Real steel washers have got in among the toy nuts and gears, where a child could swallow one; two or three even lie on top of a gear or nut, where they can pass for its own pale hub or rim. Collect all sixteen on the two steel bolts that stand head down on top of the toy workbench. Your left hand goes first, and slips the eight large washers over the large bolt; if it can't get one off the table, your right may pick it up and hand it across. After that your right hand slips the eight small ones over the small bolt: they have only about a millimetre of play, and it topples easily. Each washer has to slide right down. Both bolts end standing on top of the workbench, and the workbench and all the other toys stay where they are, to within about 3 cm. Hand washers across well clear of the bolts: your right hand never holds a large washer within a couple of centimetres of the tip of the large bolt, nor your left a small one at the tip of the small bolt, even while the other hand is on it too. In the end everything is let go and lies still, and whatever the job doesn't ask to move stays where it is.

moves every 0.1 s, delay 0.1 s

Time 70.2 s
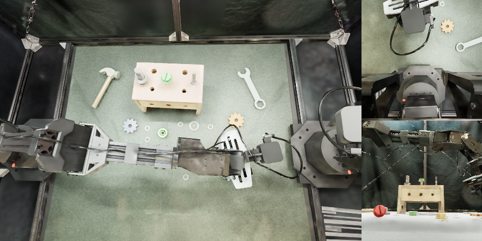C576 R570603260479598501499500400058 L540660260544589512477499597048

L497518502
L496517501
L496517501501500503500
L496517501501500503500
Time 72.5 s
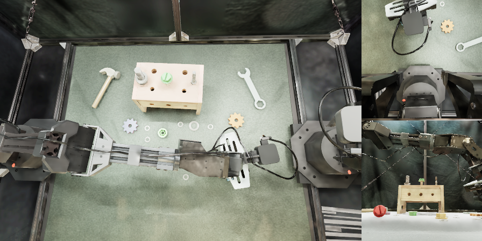C576 R570603260479598501499500400058 L540664260543590512477498597030

hold
L499502502
L499502502
L499502502
L499496502
L499490502
L494476505
L490462507
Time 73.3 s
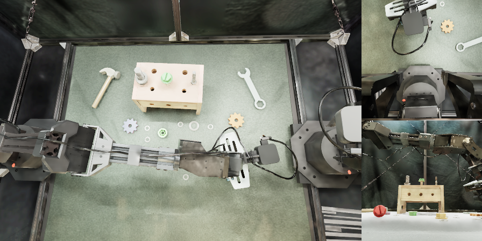C576 R570603260479598501499500400058 L539664260542590512477498597030

L478444516500501496490
L468428525500501493490
L459423532501501489490
L453429536501501489490
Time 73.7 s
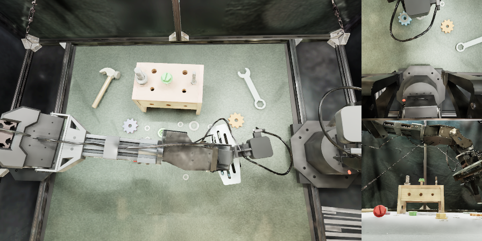C576 R570603260479598501499500400058 L529651264542590512479497598030

L450434535501502488490
L449438534501503488490
L449440534501503488490
L448442534501502488490
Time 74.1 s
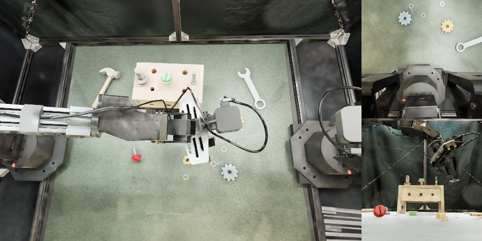C576 R570603260479598501499500400058 L510629278554584511483498598030

L447446535501502488490
L445451536501502489490
L441461540501501490490
L439467542500500491490
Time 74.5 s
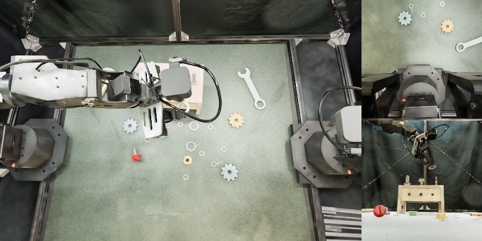C576 R570603260479598501499500400058 L493613288563577511487497599030

L439476543499499493490
L438482544498498495490
L447496540498498497490
L457508535498498498490
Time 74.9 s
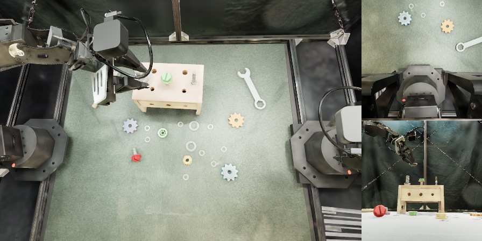C576 R570603260479598501499500400058 L470604306569572511488496599030

L476518523497498499490
L489521514497498499490
L498518506
L500516505
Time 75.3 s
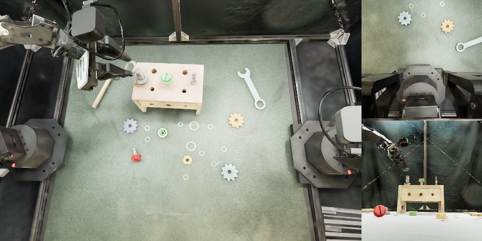C576 R570603260479598501499500400058 L463608311570571511488497599030

L501512504
L500509503
L501507503
L501506503
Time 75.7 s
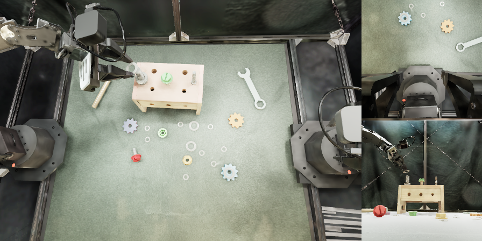C576 R570603260479598501499500400058 L463610312570571510488497599030

L501506503
L501506503
L500504502
L500503501
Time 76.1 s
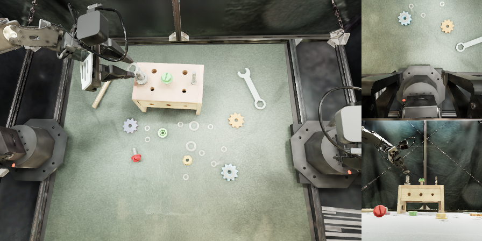C576 R570603260479598501499500400058 L464611312570571510487498599030

L500502501
hold
hold
hold
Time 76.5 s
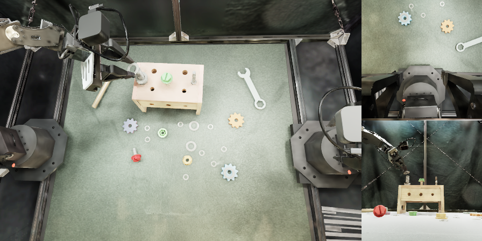C576 R570603260479598501499500400058 L464612312570571510487499599030

hold
L500501501
L500503502500500501490
L500504502
L501503502
L501503501499499501490
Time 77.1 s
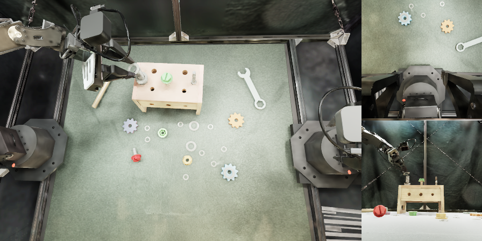C576 R570603260479598501499500400058 L464613313569572510487499599030

L501503501
L501502501
L502501501
L502501500
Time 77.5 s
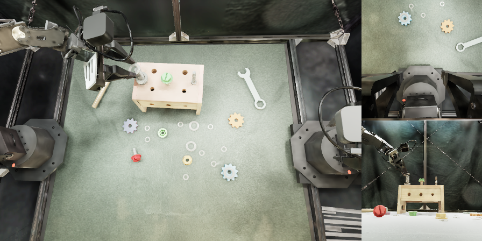C576 R570603260479598501499500400058 L464615313568572510486499599030

L502502500
L502502500
L502502500
L503502500
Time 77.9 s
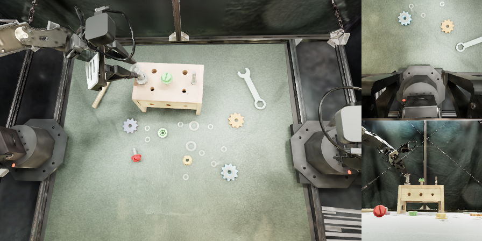C576 R570603260479598501499500400058 L464615314568572510486499599030

L503502500
L503503500500500501490
L502502499
L502503499
